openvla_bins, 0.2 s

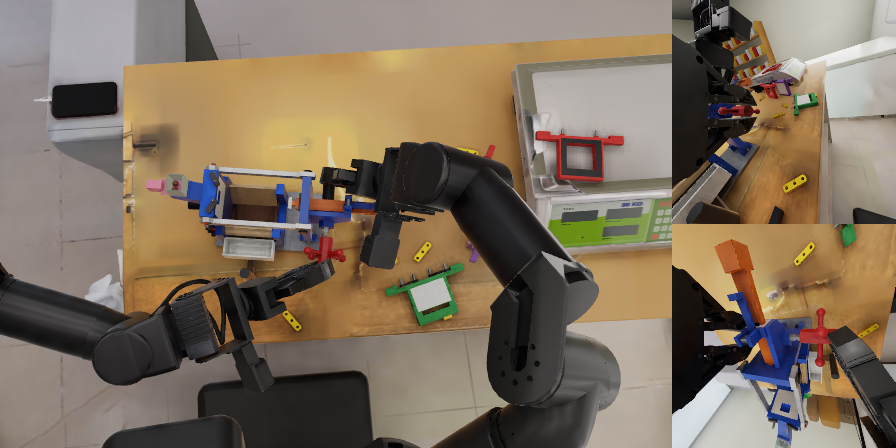R -6 -80 1021, -50 -11 86, -84 -17 -51, 20. L -24 76 994, 71 -29 64, -64 11 76, 22. Camera 1113, 0 -21 -98

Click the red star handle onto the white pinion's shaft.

128 128 128 128 128 128 0 128 125 128 128 128 128 0
